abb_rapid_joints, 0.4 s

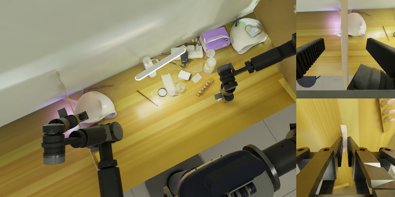R joints 12 69 -32 -107 88 74 4, 348 -346 78, 6 -24 -97, 98 -17 11, 8. L joints 0 105 63 100 75 -148 -112, 462 384 423, 30 2 -95, -1 -100 -2, 75. Camera 133 202 1429, 27 -12 -95, -43 -90 -1
T_ROB_R: MoveAbsJ [12.2,69.1,-32.3,-106.7,88.0,73.6,4.5], vmax, fine, tool0;
T_ROB_R: g_MoveTo 8.3;
T_ROB_L: MoveAbsJ [-0.3,105.0,63.0,100.4,75.3,-147.9,-111.7], vmax, fine, tool0;
T_ROB_L: g_MoveTo 74.8;

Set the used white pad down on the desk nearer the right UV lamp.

T_ROB_R: MoveAbsJ [21.5,55.7,-49.1,-106.5,94.9,57.1,18.2], vmax, fine, tool0;
T_ROB_R: g_MoveTo 0.0;
T_ROB_L: MoveAbsJ [-0.2,105.3,63.2,100.4,75.4,-147.9,-111.9], vmax, fine, tool0;
